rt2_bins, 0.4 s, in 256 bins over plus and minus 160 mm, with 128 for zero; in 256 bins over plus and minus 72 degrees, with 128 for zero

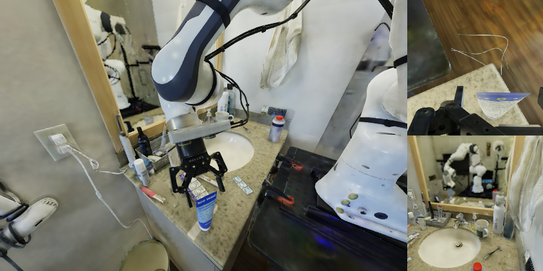R 306 331 130, -61 27 -75, 42 91 -2, 87. Camera 181 502 440, 54 -68 -51, -79 -62 0

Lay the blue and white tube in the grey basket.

0 128 128 127 128 128 128 129
